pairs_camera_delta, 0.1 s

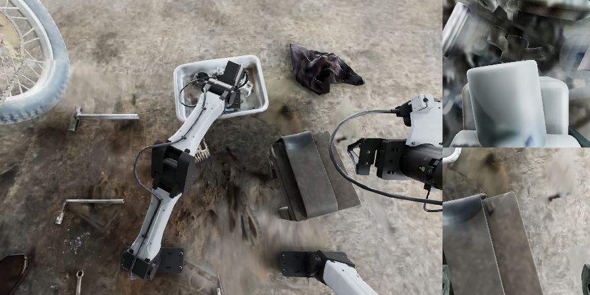R 318 4 405, 4 -20 98, 100 0 -4, 98. L 23 -184 788, 7 -15 99, 100 0 -8, 55. Camera 726, -5 -30 -95

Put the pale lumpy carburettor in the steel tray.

R: position x=+0 y=+0 z=+0 grip=+1 | L: position x=-9 y=+1 z=+13 rotation rx=+0.2 ry=-2.5 rz=-1.3 grip=-35
